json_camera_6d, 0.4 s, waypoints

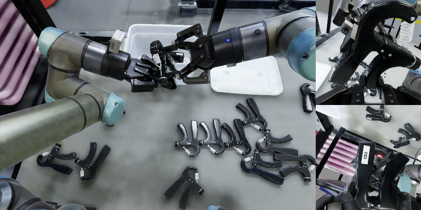R 22 -106 481, -92 15 36, 11 98 -15, 62. L 27 -63 521, 95 30 13, -14 72 -68, 25. Camera 765, -2 -48 -88
{"right": {"position": [0.022, -0.106, 0.481], "rotation": [0.375, 0.096, 0.922, 0.107, 0.984, -0.146], "gripper": 0.062}, "left": {"position": [0.027, -0.063, 0.521], "rotation": [0.292, -0.625, -0.724, -0.137, 0.722, -0.678], "gripper": 0.025}}

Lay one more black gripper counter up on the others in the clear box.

{"right": {"position": [0.021, -0.106, 0.482], "rotation": [0.368, 0.090, 0.926, 0.105, 0.985, -0.137], "gripper": 0.021}, "left": {"position": [0.027, -0.063, 0.521], "rotation": [0.293, -0.625, -0.724, -0.136, 0.722, -0.678], "gripper": 0.000}}
